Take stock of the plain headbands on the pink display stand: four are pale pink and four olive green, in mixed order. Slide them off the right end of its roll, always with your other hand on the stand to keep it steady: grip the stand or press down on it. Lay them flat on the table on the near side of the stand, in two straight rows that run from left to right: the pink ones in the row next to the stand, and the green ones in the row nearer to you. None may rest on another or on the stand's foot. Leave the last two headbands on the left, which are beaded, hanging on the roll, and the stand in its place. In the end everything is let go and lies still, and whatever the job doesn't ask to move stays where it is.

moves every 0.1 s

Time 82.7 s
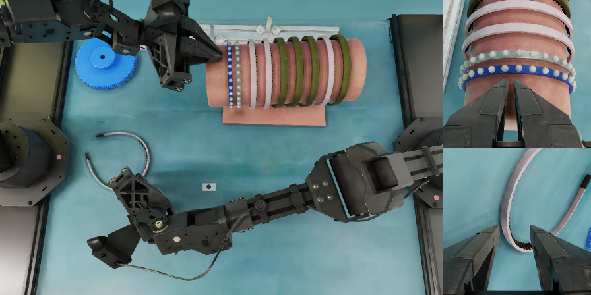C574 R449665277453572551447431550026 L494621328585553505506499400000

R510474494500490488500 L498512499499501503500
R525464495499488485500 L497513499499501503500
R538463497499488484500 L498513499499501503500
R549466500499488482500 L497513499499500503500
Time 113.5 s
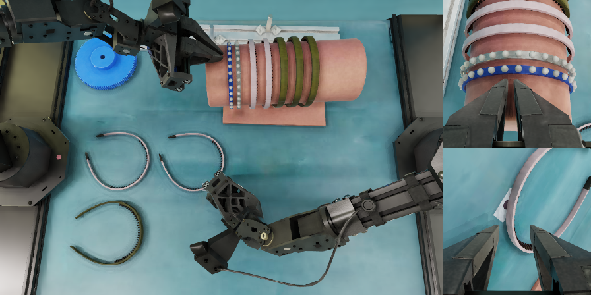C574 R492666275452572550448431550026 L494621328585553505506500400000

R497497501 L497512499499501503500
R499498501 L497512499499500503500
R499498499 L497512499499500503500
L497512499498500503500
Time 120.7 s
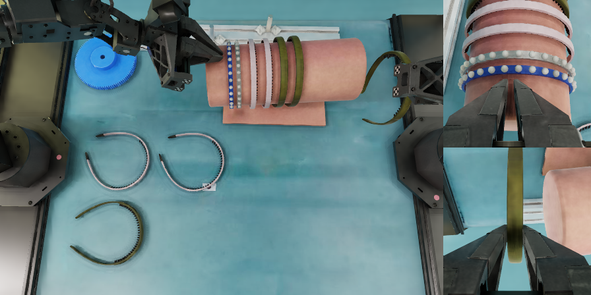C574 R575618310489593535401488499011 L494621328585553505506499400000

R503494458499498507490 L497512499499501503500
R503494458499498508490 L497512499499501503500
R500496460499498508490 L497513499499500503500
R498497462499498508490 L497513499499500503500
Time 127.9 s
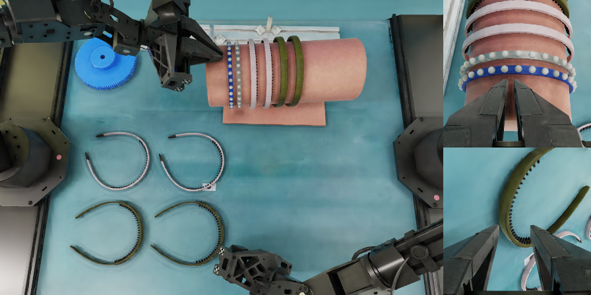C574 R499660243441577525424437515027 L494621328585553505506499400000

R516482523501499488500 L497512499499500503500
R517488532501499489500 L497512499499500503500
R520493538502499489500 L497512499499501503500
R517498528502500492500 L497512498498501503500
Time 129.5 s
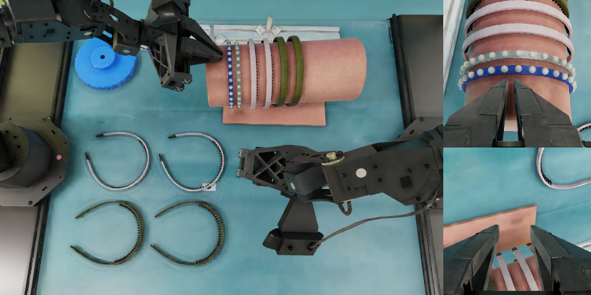C574 R517636285472591529404471501027 L494621328585553505506499400000

R525474550503497486500 L497512499499501503500
R525471553503498486500 L497512499499501503500
R525471552503498485500 L497512499499500503500
R524471550503497485500 L497512499499500503500
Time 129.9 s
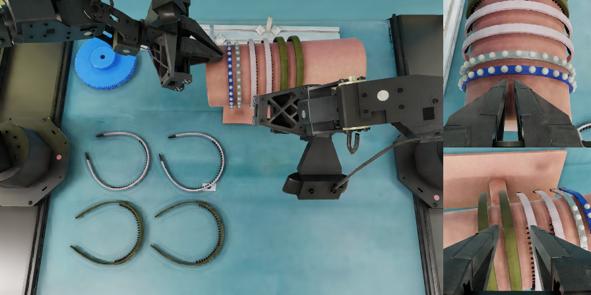C574 R525624305486593533401487496027 L494621328585553505506500400000

R524471550503497485500 L496513499498500504500
R524471550503497485500 L497512499498500503500
R515483532502499489500 L497513499499501503500
R506496513500500494500 L497513499499501503500
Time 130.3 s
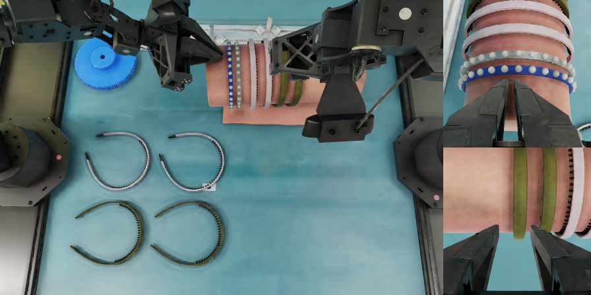C574 R532613320497593536400499494027 L494621328585553505506499400000

R499504500499499497500 L497512499499501503500
R498506497 L497512499499500503500
R498506498 L496512499499500503500
R498506498 L497513499499501504500
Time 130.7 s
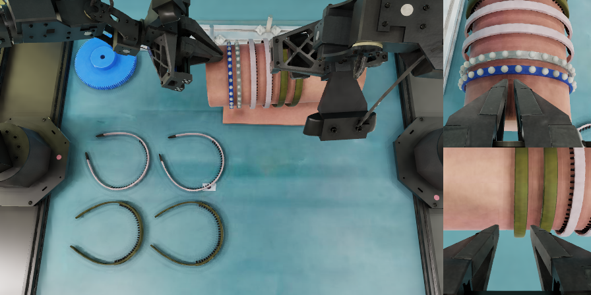C574 R532613320498593536400500494027 L494621328585553505506499400000

R498506498 L497513499499501504500
R499505499 L497513499499501503500
R499504499 L497513499499501503500
R500502499 L497512499499500503500
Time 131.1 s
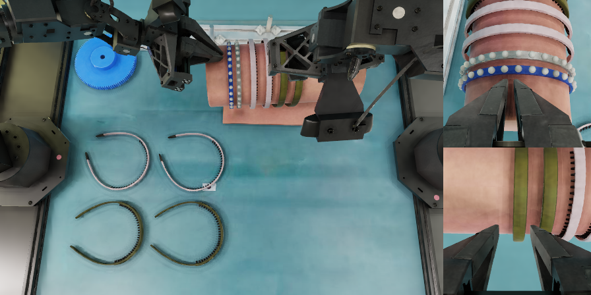C574 R532614320499593536400501493027 L494621328585553505506499400000

L497512499499500503500
L497513499499500503500
L497512499499501503500
L496513499499500504500
L496512499499500503500
L497512499499501503500
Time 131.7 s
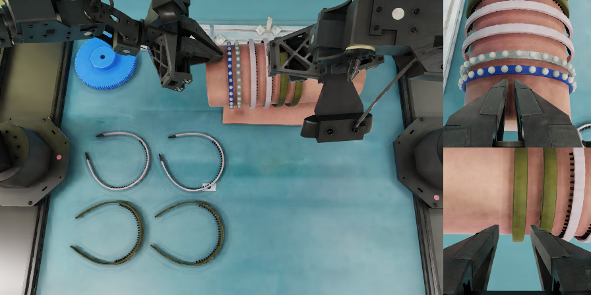C574 R532614320499593536400501493027 L494621328585553505506499400000

L497512499499501503500
R500510504 L497512499499501503500
R499518507 L497512499499501503500
R501525510 L496513500499500503500
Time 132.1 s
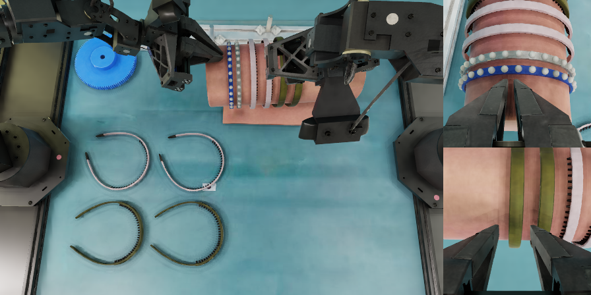C574 R531616320498593536400501492027 L494621328585553505506499400000

R502527512 L497512499499501503500
R503519510 L497512499499500503500
R503510505 L497513499499500504500
R504505504 L497513499499501504500
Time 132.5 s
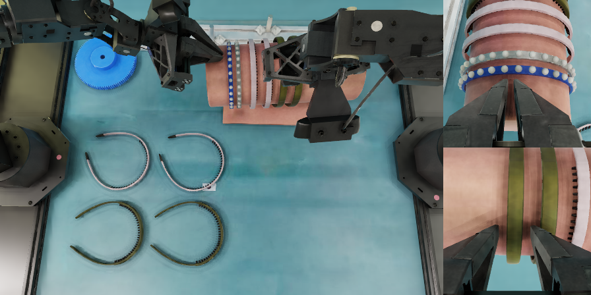C574 R531622322498594535400501492027 L494621328585553505506499400000

R503504503 L497512499499501503500
R503504503 L497512499499501503500
R504503503 L497512499499501503500
R503503503 L497513499499501503500
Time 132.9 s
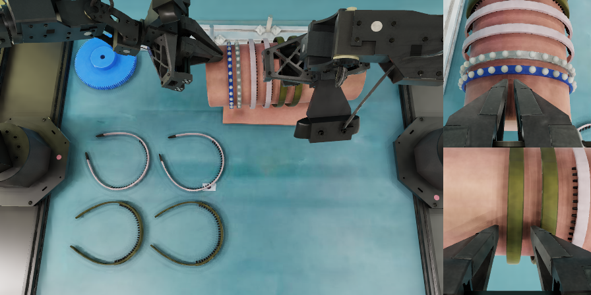C574 R531622322498594535400501492027 L494621328585553505506499400000

R503503503 L497513499499501503500
R503502503501501499474 L497513499499501503500
R503502503501501499474 L497512499499500503500
R502500501500501499487 L497512499498500503500
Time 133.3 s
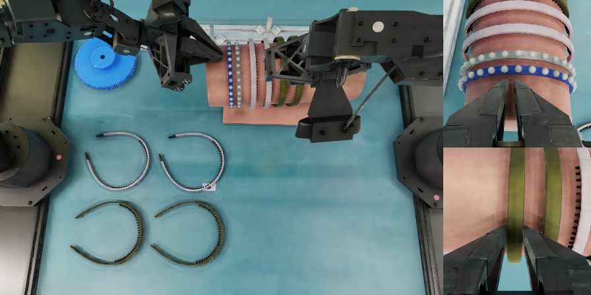C574 R531622322498593536400501492012 L494621328585553505506500400000

R502500501500501500489 L497512499499500503500
R502500501500501500489 L496512499499500503500
R501500501500501500489 L497512499498500503500
R509497501 L497512499498500503500
R516494501 L497512499499500503500
R528493502 L497512499499500503500
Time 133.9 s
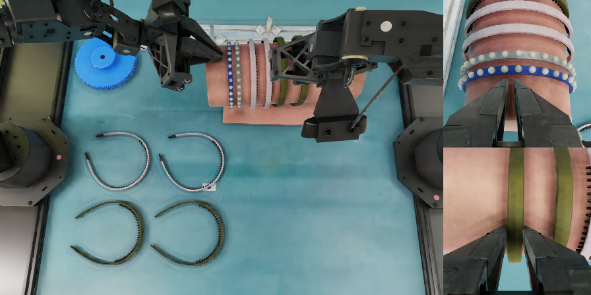C574 R535622323499593536400502493012 L494621328585553505506499400000

R535494502 L497512499499500503500
R538494501 L497512499499501503500
R539495501 L497512499499501503500
R539496501 L497512499499500503500
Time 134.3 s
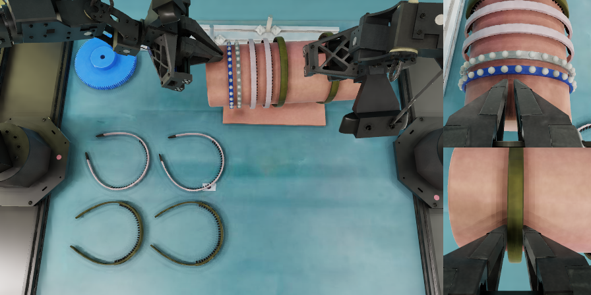C574 R549621324499593536400502493011 L494621328585553505506499400000

R539497501 L497512499499500503500
R538498501 L497513499498500504500
R538498501 L497512499499501503500
R537498499 L497513498499501503500
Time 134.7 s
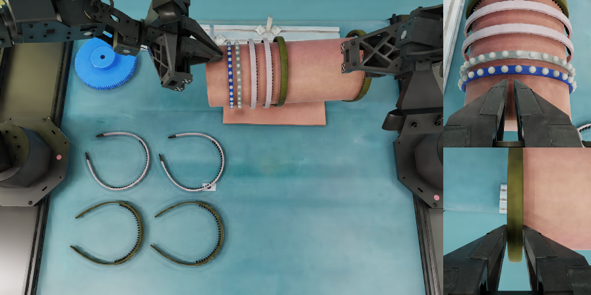C574 R562620325498593536400501493011 L494621328585553505506499400000

R535498498 L497512499499501503500
R529498489499500502490 L496512499499500503500
R523497482499501504490 L496512499499500503500
R515495472498500507490 L497512499499500503500
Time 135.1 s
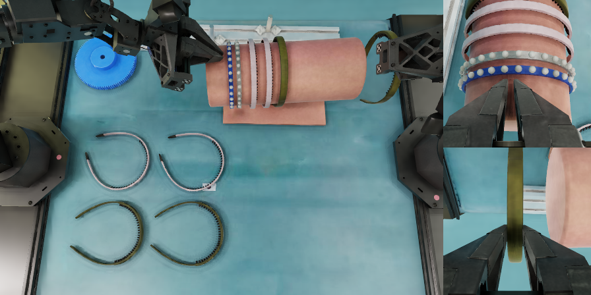C574 R573619322495593536400497495011 L494621328585553505506499400000

R509495464498500508490 L497512499499501503500
R505495460498500509490 L497512499499501503500
R504495459498499509490 L496512499499500504500
R503495460498499509490 L496512499499500504500
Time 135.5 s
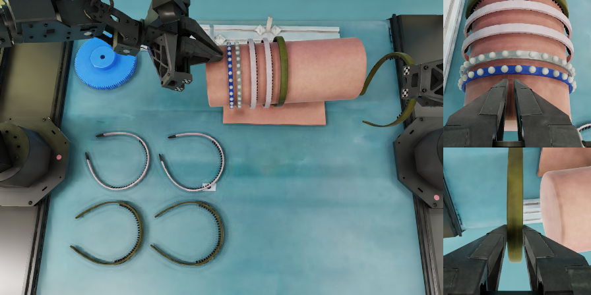C574 R576617308484593534401484498011 L494621328585553505506499400000

R501496461499499509490 L497512499499501503500
R498498463499499509490 L497512499499501503500
R497500463499499509490 L497512499499501503500
R494502465499499510490 L497512499499501503500
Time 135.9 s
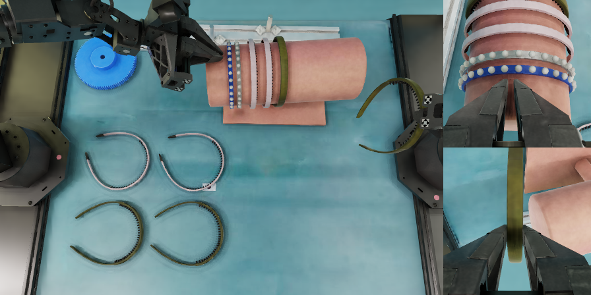C574 R576616296472590533404471500011 L494621328585553505506499400000

R492504465500499510490 L497512499499501503500
R489506466499500510490 L497512499499501503500
R486508467500499510490 L497512499499501503500
R483511468500500510490 L497512499499501503500
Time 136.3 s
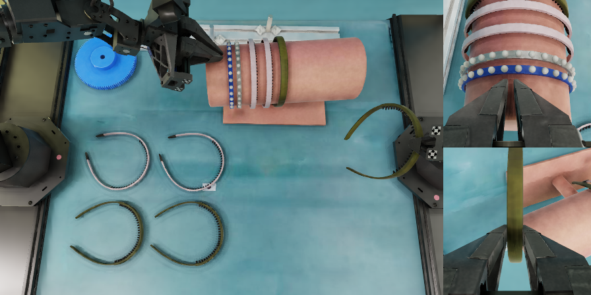C574 R573618285460586531410457503011 L494621328585553505506499400000

R481513468500500511490 L497512499499500503500
R478515469500500511490 L497512499499500503500
R476516470500500512490 L497512499499500503500
R474518470500500512490 L497513498499501503500
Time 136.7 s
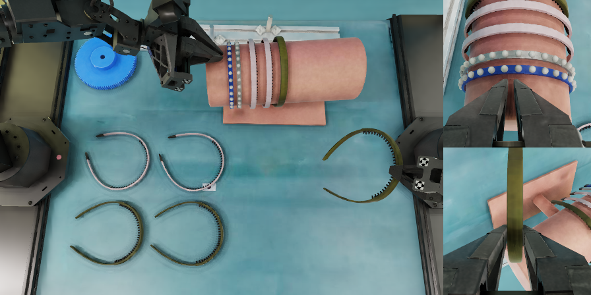C574 R566624275449580531417445506011 L494621328585553505506499400000

R474518470500500512490 L497513498499501503500
R474518470500499512490 L496512499499500503500
R474518470500499513490 L497513499499500503500
R474518471500500513490 L497512499499500503500
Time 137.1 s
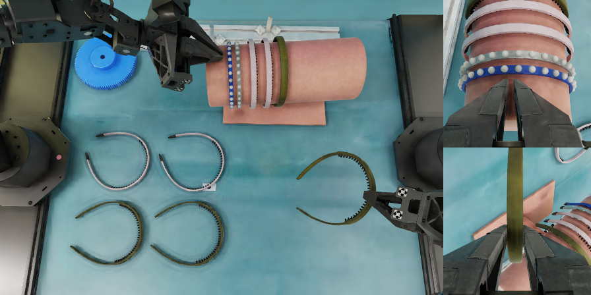C574 R557630265438572531427433509011 L494621328585553505506499400000

R475518470500500513490 L497512499499501503500
R475517470500499513490 L497512499499501503500
R475517469499499513490 L497512499499500503500
R474515469499499513490 L496513499498500504500
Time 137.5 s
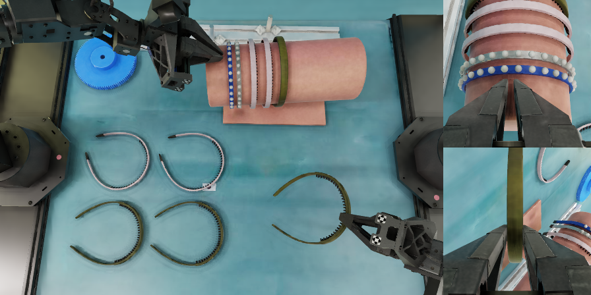C574 R550637258429563531436424511011 L494621328585553505506499400000

R473514467499499514490 L497512499499500503500
R473513466498500514490 L497513499499501503500
R474513466498499514490 L497512499499501503500
R476516472498499512490 L497512499499501503500
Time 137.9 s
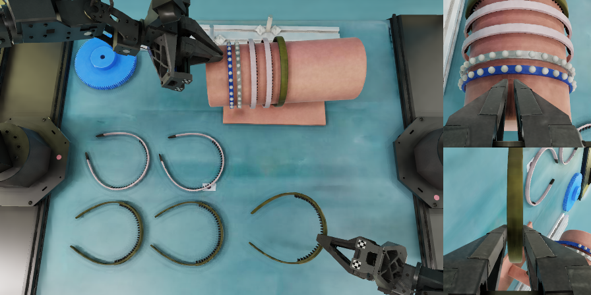C574 R540645248420552532450414513011 L494621328585553505506499400000

R478519477498499510490 L497512499499501503500
R484523485498499506490 L497512499499501503500
R487525491499499503490 L497512499499500503500
R492515495 L497512499499500503500
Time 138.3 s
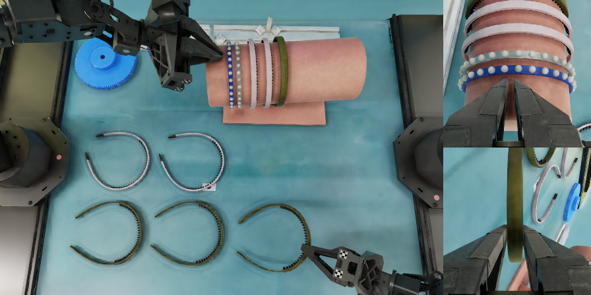C574 R535655244418548531454412513011 L494621328585553505506499400000

R496510495 L497512499499500503500
R500512494497500500490 L497512499499501503500
R502514493497500499490 L497512499499501503500
R504514494 L497513499499500504500
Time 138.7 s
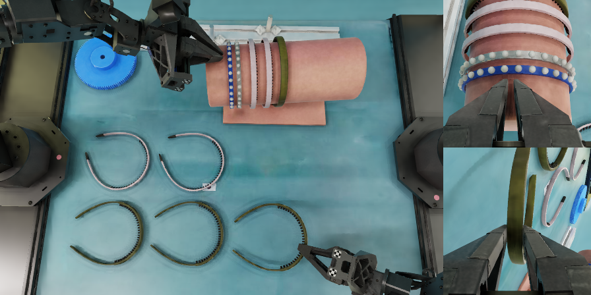C574 R535660244418549531453413514011 L494621328585553505506499400000

R503510494 L497512499499500503500
R502504494498500500516 L497513499499501503500
R501500495498500500516 L497513499499501503500
R501498495498500501513 L497512499499501503500
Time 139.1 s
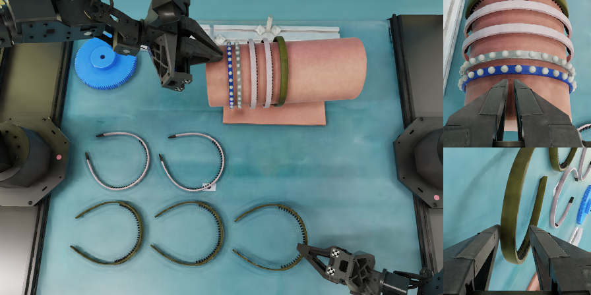C574 R536662244419550530452414514025 L494621328585553505506499400000

R500497495 L497512499498500503500
R500497495 L496513499499500504500
R500497496 L497512499499500503500
R500497496 L497512499499501503500
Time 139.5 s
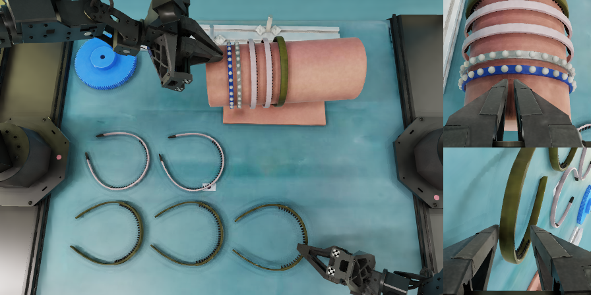C574 R536662244419550530452413515027 L494621328585553505506499400000

R502500495496499494500 L497512499499501503500
R504504495494499488500 L497512499499501503500
R503503497494500488500 L497512499499501503500
R503501499494502490500 L497512499499501503500
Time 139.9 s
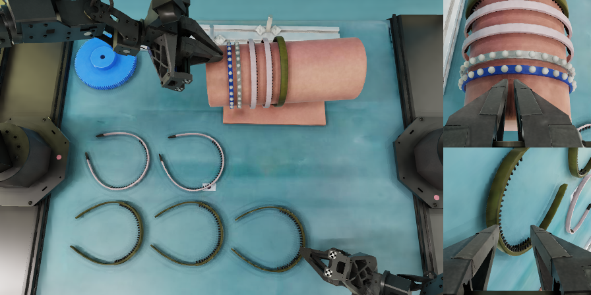C574 R538664242425561527442421517027 L494621328585553505506499400000

R504501498494502489500 L497512499499501503500
R505500497494501489500 L497512499499501503500
R504500498494501490500 L497512499499501503500
R501498499496501495500 L497512499499501503500
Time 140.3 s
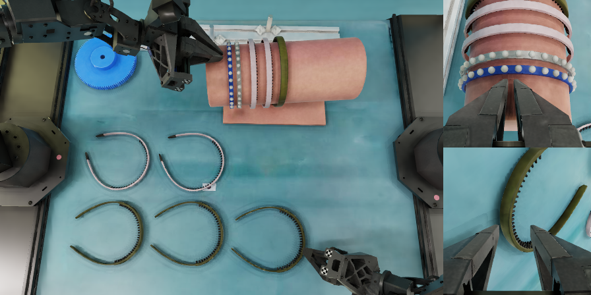C574 R540665242433570525433429520027 L494621328585553505506499400000

R499497499497501498500 L497512499499500503500
R498497499 L497512499499500503500
R498496499 L497512499499500503500
R497496500 L497512499499501503500
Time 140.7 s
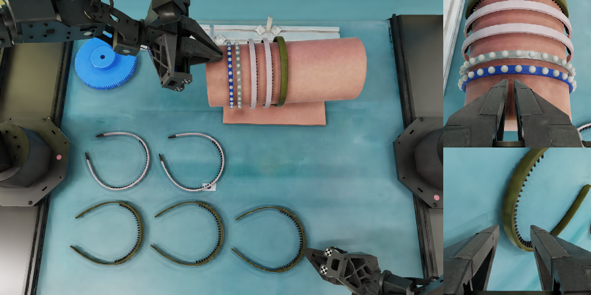C574 R541665241435572525431431522027 L494621328585553505506499400000

R497496499 L497512499499501503500
R498498499 L497512499499500503500
L497512499498500503500
L497512499498500503500
L497512499499500503500
L497512499499500503500
L497512499499500503500
L497512499499501503500
R504488500502498493500 L497513498498501503500
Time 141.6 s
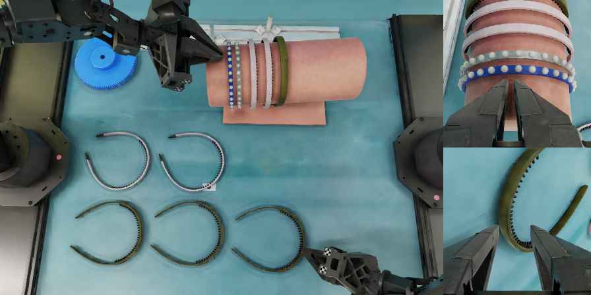C574 R541664241436573524430431521027 L494621328585553505506499400000

R507477500504496487500 L497512499498500503500
R503476512503497486500 L497513499499500504500
R500482523501499488500 L497512499499500503500
R496486533501500489500 L497512499499501503500
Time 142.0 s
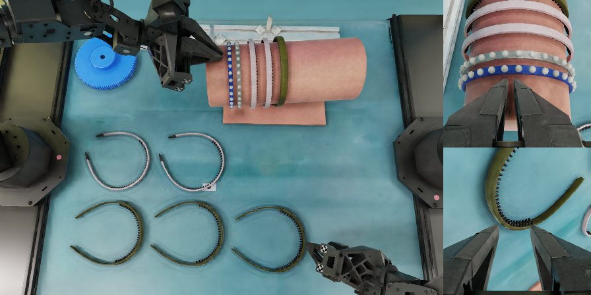C574 R541657245445580525421441514027 L494621328585553505506499400000

R494487536501499490500 L497512499499501503500
R498493527501500493500 L497513499499501504500
R498493527501500493500 L497512499499501503500
R499492530503498491500 L497513499499501503500
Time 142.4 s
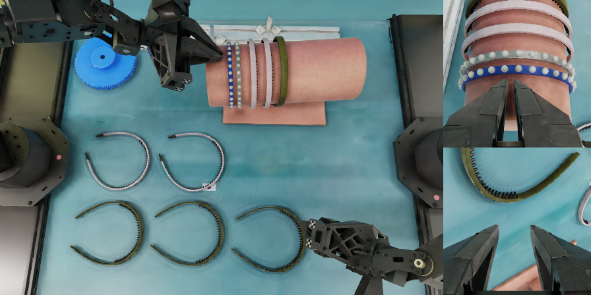C574 R538651255452584525415448512027 L494621328585553505506499400000

R499492531502499492500 L497513499499501503500
R497489531501500492500 L497512499499500503500
R496486531502499491500 L496512499499500503500
R494485530502499492500 L497512499499500503500
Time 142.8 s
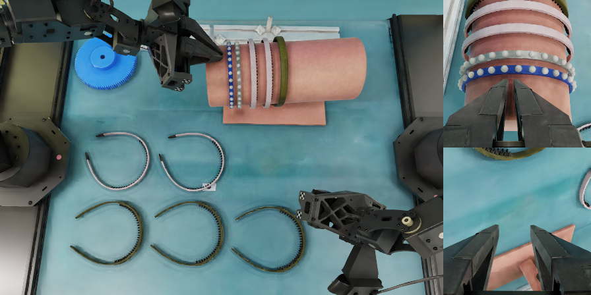C574 R536646268461588528409458507027 L494621328585553505506499400000

R492479538501499491500 L497512499499501503500
R491474544502498488500 L497512499499500503500
R490469551502498487500 L497512500499500503500
R490469552502498487500 L497512499499500503500
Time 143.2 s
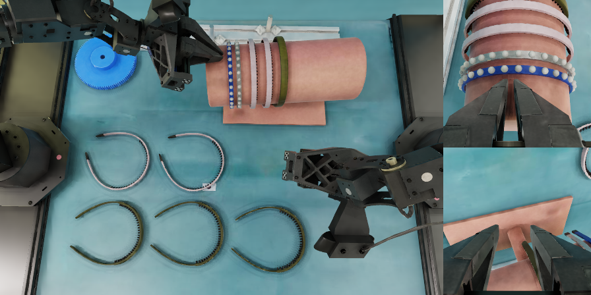C574 R533636285473591530404472501027 L494621328585553505506499400000

R489468551502498487500 L497512499499500503500
R489469551502498487500 L497512499499500503500
R489471551503498486500 L497512499499501503500
R489471551503497486500 L497513499499501504500
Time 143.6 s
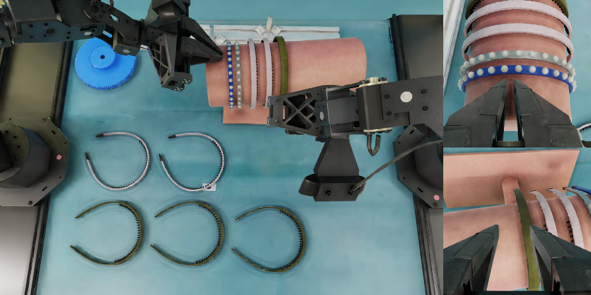C574 R529623304487593534401487496027 L494621328585553505506499400000

R488470551503497486500 L497512499499500503500
R488471551503497486500 L497512499499500503500
R492483532501499490500 L497513499499500503500
R496495514500500495500 L497513499499501503500
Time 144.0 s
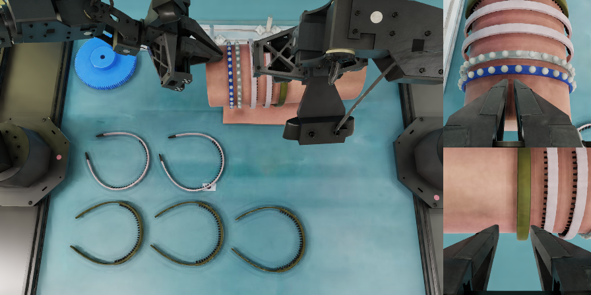C574 R526613320498593537400501494027 L494621328585553505506499400000

R497501500 L497513499499501504500
R497503498 L497512499499501503500
R497503498 L497512499499501503500
R497503498 L497512498499501503500
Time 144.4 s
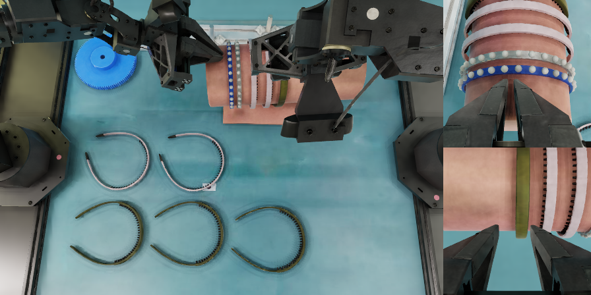C574 R526613320499593537400501494027 L494621328585553505506499400000

R498503498 L497512499499500503500
R499502498 L497512499499500503500
R499501498 L497512499499500503500
L497512499499500503500
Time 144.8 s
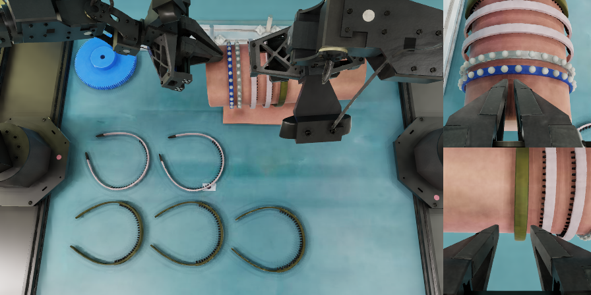C574 R525614320500593536400502494027 L494621328585553505506499400000

L497512499499500503500
L497513499499500503500
L497512499499500503500
L496512499499500503500
R499509505 L496512499499500503500
R498519509500499501500 L496512499499500503500
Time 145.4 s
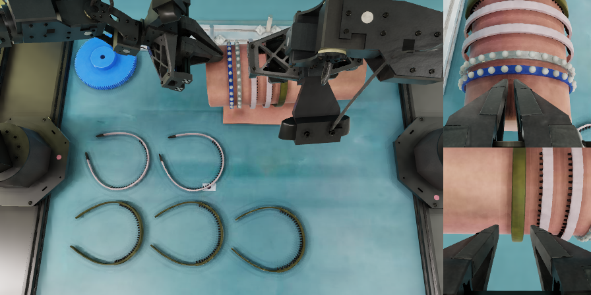C574 R524615320498593536400501493027 L494621328585553505506499400000

R500526512 L496512499499500503500
R502529513 L496512499499500503500
R504521510 L496513499499500504500
R505512506 L496512499499500503500
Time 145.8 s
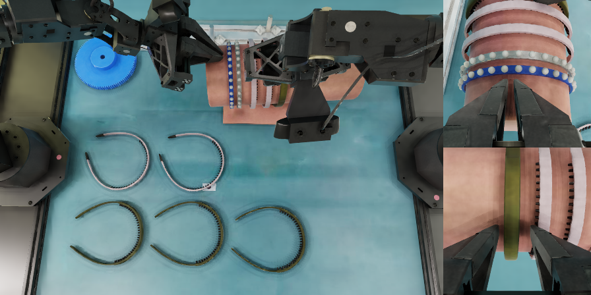C574 R523621322497593536400500491027 L494621328585553505506499400000

R505506503 L497513499499501503500
R505505503 L497513499499501503500
R505505503 L497512499499501503500
R505505503 L496512499499501503500
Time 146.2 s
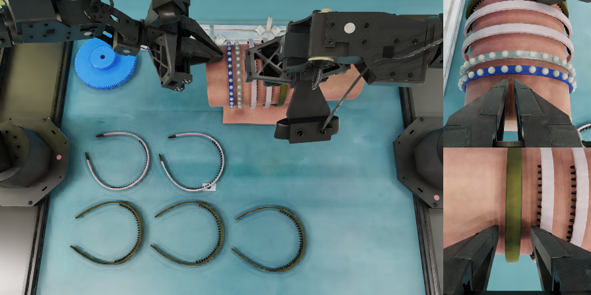C574 R523622322497593536400500491027 L494621328585553505506499400000

R504504503 L497512499499501503500
R503503502 L497513499499500504500
R502502502500501499473 L497512499499500503500
R503502502500501499473 L496512499499501503500
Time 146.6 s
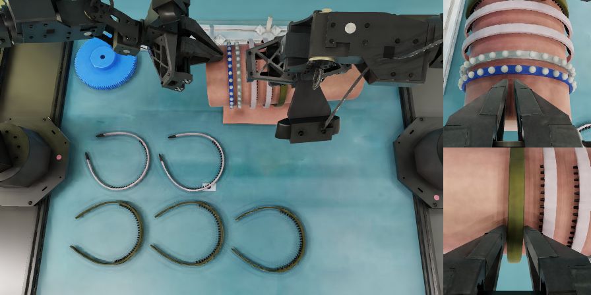C574 R524622322498593536400501491014 L494621328585553505506499400000

R501502502500501500487 L496513499499501503500
R501502502500501500489 L497512499499501503500
R501502502500501499489 L497512499499501503500
R501502502500501499489 L497512499499501503500
R508499502 L497513499499500504500
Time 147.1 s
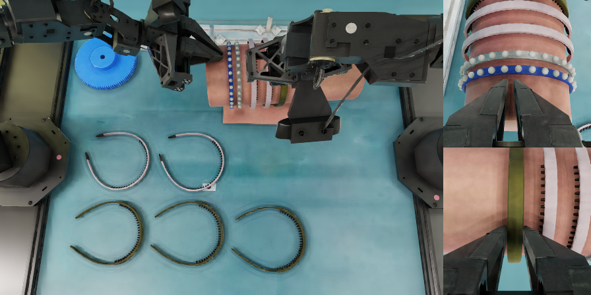C574 R524622322497593536400501491012 L494621328585553505506499400000

R515495502 L497512499499500503500
R528496503 L497512499499501503500
R535495503 L497512499499501503500
R539496503 L496513499499501504500
